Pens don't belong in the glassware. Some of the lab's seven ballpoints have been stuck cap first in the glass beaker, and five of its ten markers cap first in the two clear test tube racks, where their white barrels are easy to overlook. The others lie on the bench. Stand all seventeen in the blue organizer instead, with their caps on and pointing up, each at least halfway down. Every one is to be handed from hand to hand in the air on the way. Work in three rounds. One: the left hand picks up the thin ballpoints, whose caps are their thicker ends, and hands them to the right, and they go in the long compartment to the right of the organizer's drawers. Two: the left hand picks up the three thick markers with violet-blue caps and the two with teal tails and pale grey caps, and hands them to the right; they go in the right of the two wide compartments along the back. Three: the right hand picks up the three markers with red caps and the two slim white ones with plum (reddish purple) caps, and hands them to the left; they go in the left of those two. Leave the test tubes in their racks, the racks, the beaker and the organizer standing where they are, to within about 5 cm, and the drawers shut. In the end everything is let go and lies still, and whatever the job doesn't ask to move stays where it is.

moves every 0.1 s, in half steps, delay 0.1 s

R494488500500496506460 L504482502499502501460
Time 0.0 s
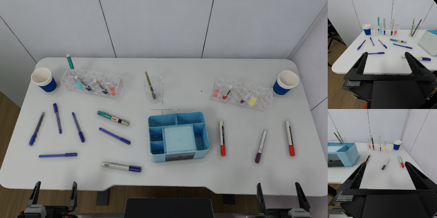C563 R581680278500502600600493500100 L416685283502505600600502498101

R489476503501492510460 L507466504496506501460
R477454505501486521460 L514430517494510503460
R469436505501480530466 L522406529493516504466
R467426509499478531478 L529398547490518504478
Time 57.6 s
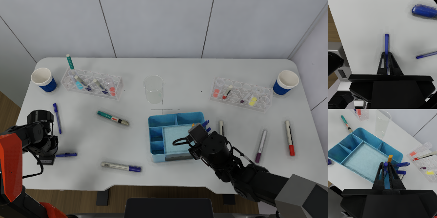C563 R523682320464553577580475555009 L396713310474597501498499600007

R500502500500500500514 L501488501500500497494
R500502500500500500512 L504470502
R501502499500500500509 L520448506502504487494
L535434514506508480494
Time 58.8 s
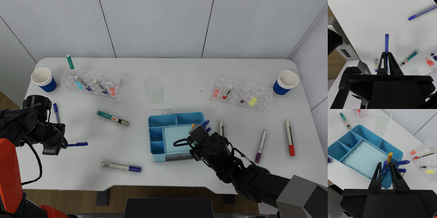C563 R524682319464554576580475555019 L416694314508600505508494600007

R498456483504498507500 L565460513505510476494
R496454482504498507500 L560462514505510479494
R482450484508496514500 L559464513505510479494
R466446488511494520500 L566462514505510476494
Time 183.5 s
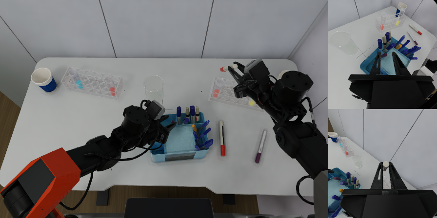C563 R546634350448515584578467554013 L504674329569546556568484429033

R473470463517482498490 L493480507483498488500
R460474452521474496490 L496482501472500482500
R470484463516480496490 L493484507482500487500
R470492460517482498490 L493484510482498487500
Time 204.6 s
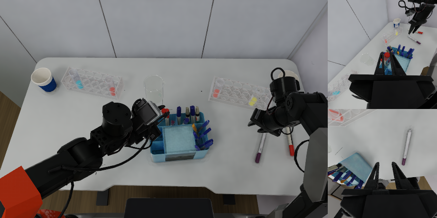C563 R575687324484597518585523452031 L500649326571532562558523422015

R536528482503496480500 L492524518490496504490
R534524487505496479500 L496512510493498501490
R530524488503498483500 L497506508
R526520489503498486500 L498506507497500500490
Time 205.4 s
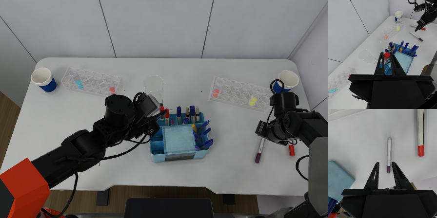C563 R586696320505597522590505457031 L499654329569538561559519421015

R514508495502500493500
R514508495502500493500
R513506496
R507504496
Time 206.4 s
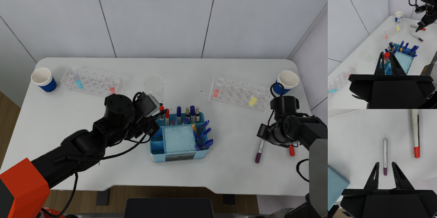C563 R588698319509597523590502457031 L498654330569538561559519421015

R506540503499500499500 L501548501497500503490
R506556503 L501568504
R504558502 L500582506
R503552500 L500584506
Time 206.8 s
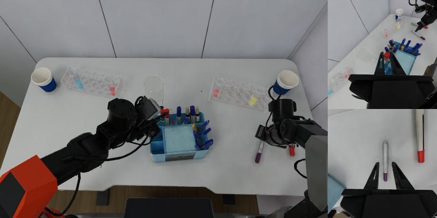C563 R590705321510596525591502458031 L499661330570538561559518421015

R503536500 L500578506
R503526497 L498576504
R501514499499498499469 L498564504
R500506497499498499469 L497556503
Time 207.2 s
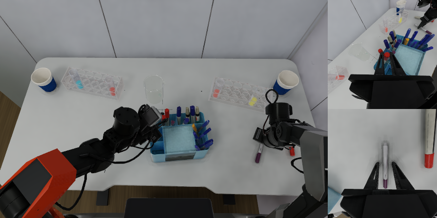C563 R590711321510597524591501457031 L499673332570538561559518421015

R499504499499500501482 L499538501
R499504499499500501492 L497528500
R499504499499500501492 L499514501
R499504499499500501492 L497506500
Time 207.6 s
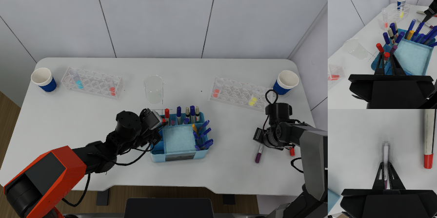C563 R591712321511596524591500458008 L499682332569539561559518421015

R496488498 L499504499499500501514
R496472498497500503492 L499502499500500500513
R484448504498500513492 L500502500501500501509
R470430512501502521492
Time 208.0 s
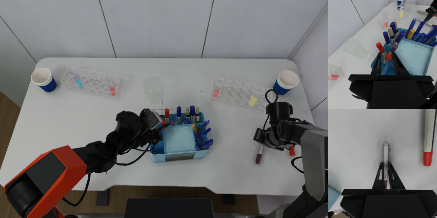C563 R589709320508598521591502458008 L499682332569539561559518421026

R478444512501502516492
R471450513500502517492
R456450509497502523492
R459452512498502521492
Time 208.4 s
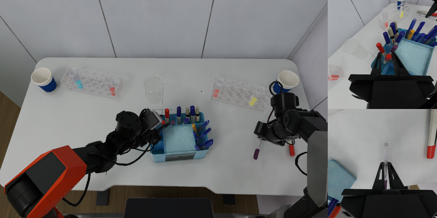C563 R583699321494598519589514457008 L499682332569539561559518421026

R454456513498500521492 L493490493
R447456511497502525492 L488480487
R452460510498502521492 L489474488
R445454511497502523492 L493454481513504496500
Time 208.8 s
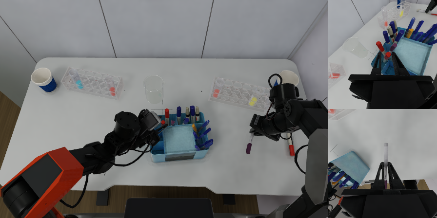C563 R573691322477596516585528455008 L498680331569540560559518421026

R432446513495500530492 L496440470524508496500
R423442515495500535492 L512434464533510494500
R425442514495502535492 L528440462537512492500
R432446513495502530492 L535456464533512494508
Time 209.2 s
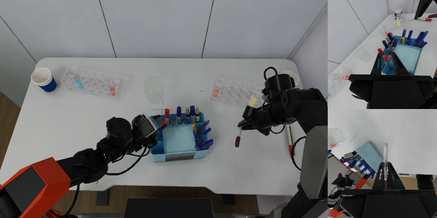C563 R561682324459590513577542452008 L497671327572530563556528422026

R436450511495500527492 L535466467527512496508
R450460509498500521492 L529472475521510496505
R450462509498500521492 L529472478523508495500
R445456509495500524492 L533470477526508495500
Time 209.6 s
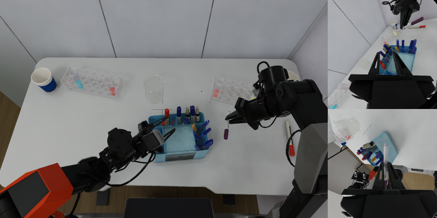C563 R548672326440579510565556449008 L504662321578513562551544426034

R452462507497500520492 L530478477521508496500
R450464509497500523492 L530476477521510496500
R446460507497502525492 L532474478524510496500
R450464509498500521492 L532476478521508496500
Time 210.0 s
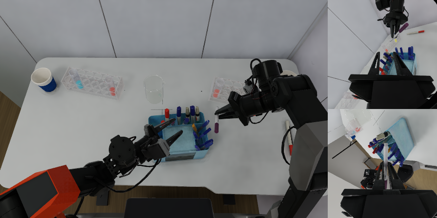C563 R538664327427568507554564446008 L509656317581501559549555432034

R472478502501498510492 L519488485511504497500
R482484504501500507492 L517484486511504497500
R482484504498502507492 L520478486517506498500
R480484502500500508492 L523480484517506498500
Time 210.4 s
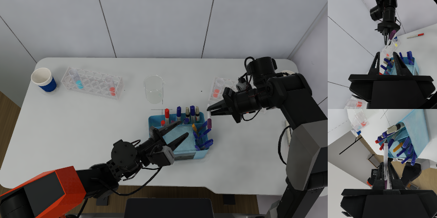C563 R532660328421561507548568445008 L513653314583494555547562437034

R483486502501500507492 L520482486513506496500
R487490501 L519484488510506496500
R493494498 L516486490510504496500
R496496498 L514486489509504497500
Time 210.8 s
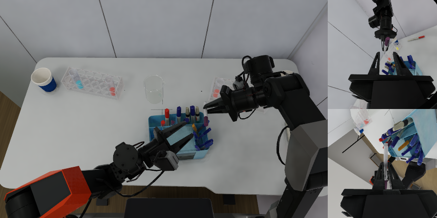C563 R529658329419558507546570444008 L516651312584488552546567441034

R500496500 L513488490509504497500
R500496500 L513484490509504497500
R500496500 L512490492507504499500
R500496500 L507492493
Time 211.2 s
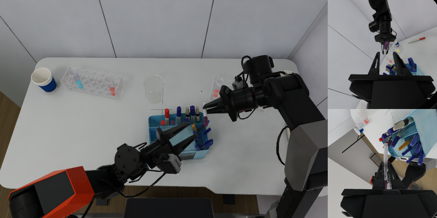C563 R529658329419558507546570444008 L518649311585485551546569444034

L504496496
L503496497
L503496497
L503496497
L503496497
L501498499
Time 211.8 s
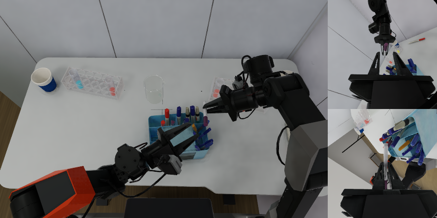C563 R529658329419558507546570445008 L519648311585483549545570445034

hold
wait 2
L507498504
L514498509
L529496519
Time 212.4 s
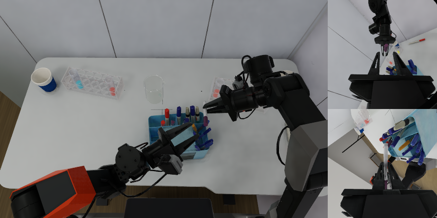C563 R529658329419558507545570445008 L520648311585483549546570445034

L539496526
L538494525
L532494522499498501500
L524496516
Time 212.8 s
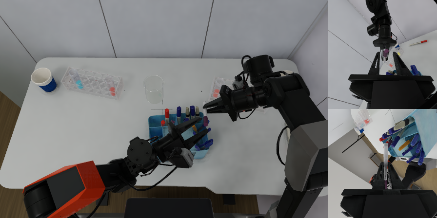C563 R529658329419558507545570445008 L527647315586483549545570445034

L515496513
L507500507499498499466
L501500504499498499466
L500500503500500500481
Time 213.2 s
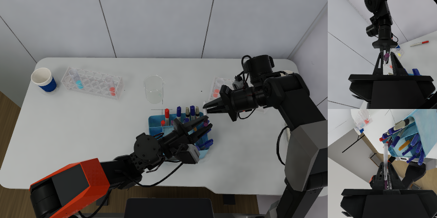C563 R529658329419558507545570445008 L529646316586484549545570445020

L500500500500500500488
L499500501500500500489
L499500501499500501488
R500500500499500501521
R500500500499500501521
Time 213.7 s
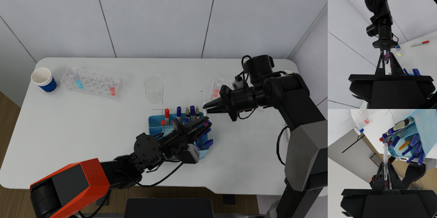C563 R529658329419558507545570445010 L529646316586484549545570445013

R500500500500500500516
hold
hold
hold
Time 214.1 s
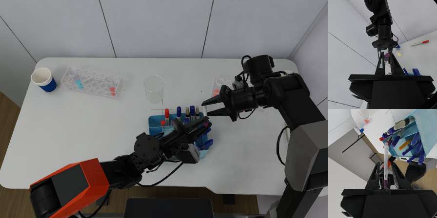C563 R529658329419558507545570445028 L529646316586484549545570444013

hold
R516490499
R528480498
R554488501506500492500 L496490504496498498490
R571502502510498485500 L491482505490496498490
R566510503507498485500 L490476507492496497490
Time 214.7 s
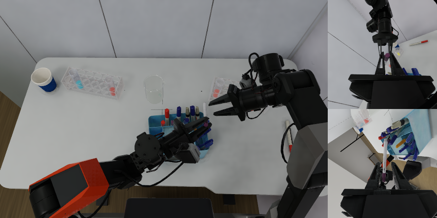C563 R536655327421561507549570448028 L529647316586486550544569442013

R564522503509498480500 L480462514484494498490
R565534502512498478500 L471454522476490501490
R558532500510498479500 L468444522480490497490
R559532499510498479510 L467440520479490495490
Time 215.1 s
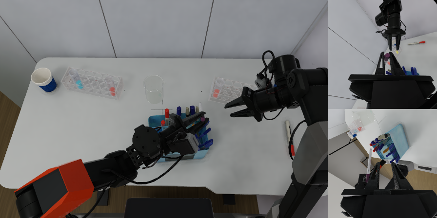C563 R548660327430571510560566454028 L526641319584494554546561435013

R564534497513496476510 L463450525473490498490
R558532497510498479505 L465454525479490498490
R558532497512498480500 L460452525480490497490
R564536497513496479500 L457460527475490499490
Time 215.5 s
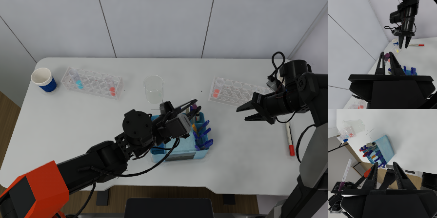C563 R560666327442580515571559462037 L520633323581503559551548429013

R560534496510498479500 L460464527477490499490
R560534496510498479500 L457472527479490498490
R562534496512496478500 L453490529475492499490
R560532496510498479500 L454496530477490499490
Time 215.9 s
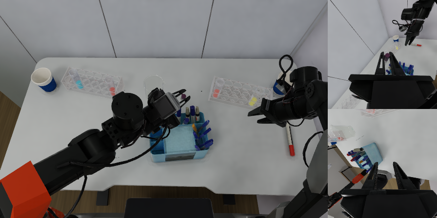C563 R571673327454586521581550470037 L512629327577514562555535424013

R560534496512498480500 L460508530476490498490
R562536496513496476500 L464522526473490498490
R558534494510498479500 L465526527476490501490
R557532493512498480500 L470532526476492501490
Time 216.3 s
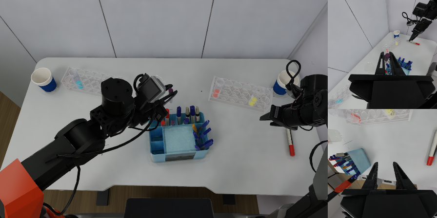C563 R583680327468590528589539477037 L504631332574525563559520422013

R564536494512496478500 L471540528475490499490
R558534494510498479500 L474540528476490501490
R558534494510498479500 L475542526474492502490
R562536493513496476500 L474544528473490501490
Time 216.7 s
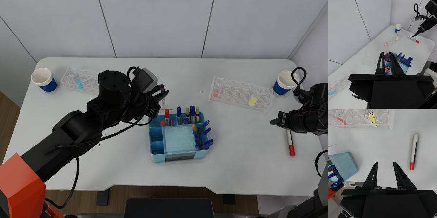C563 R595686327480592535595527482037 L499638336571536561563506423013

R557534493512498480500 L474542528476490501490
R551532493509498483500 L480542522479492501490
R547530494509498483500 L483538519479492501490
R543526493507500485500 L485534517482494501490
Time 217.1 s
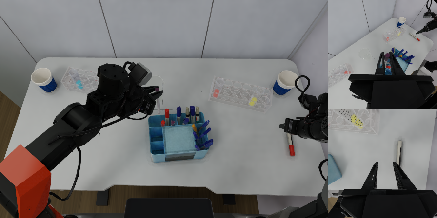C563 R606692327492590543598514487037 L495646340567546558567494426013

R534520492506500489500 L490528515486494500490
R527516496504500490500 L491522514489494500490
R521514496503500492500 L493518510490496501490
R517512495503498494500 L496516510493498501490
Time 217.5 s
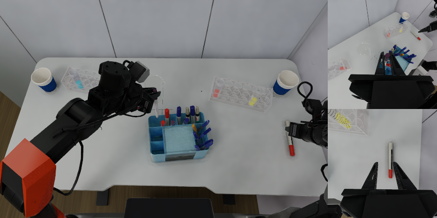C563 R612695326499588547599507488037 L494651342566552555570487429013

R517512495503498494500 L498514507494498500490
R516510496 L497514506494496500490
R514510498502500496500 L497514506493496501490
R516510499503500494500 L496516507493498501490
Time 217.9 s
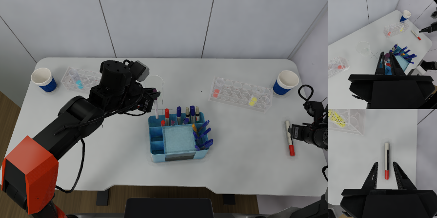C563 R615697326502587548599504489037 L494653342565553554570484431013

R510510496 L497514508
R504508496 L497506506
R503504497 L497502503
R501504499 L497502503
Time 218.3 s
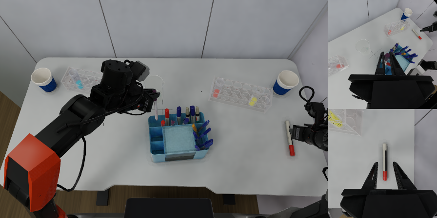C563 R616698326504587550599502490037 L493655343565555553571483432013

R500504497
R500504497
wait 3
R501510501 L500510503
R501520504 L500520503
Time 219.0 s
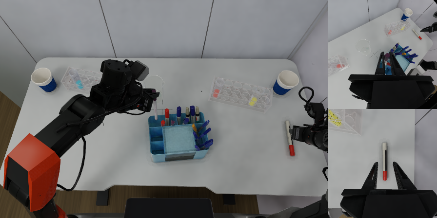C563 R617698326504587550599502490037 L493655343564555553571482432013

R500540508 L499546499
R498556510 L499564496
R497558508 L499576490498500504490
R496550507 L502576487
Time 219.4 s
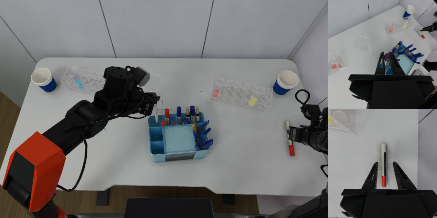C563 R617706327505586550599501490037 L493664344564555553571482432013

R497534508 L503570486
R497522506 L505568485498502504490
R497512503500500500462 L502558487
R497506500499500499462 L502552490
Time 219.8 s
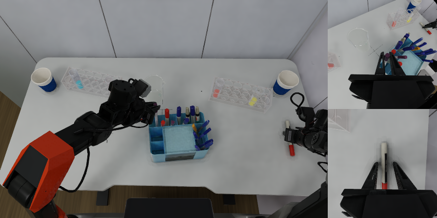C563 R618711329505586550599501490030 L493676342564556553571483432013

R494504500499500501477 L503536492
R493504498499498501487 L503526492
R494504497499498501487 L503512494
R494504497497500503487 L502506496
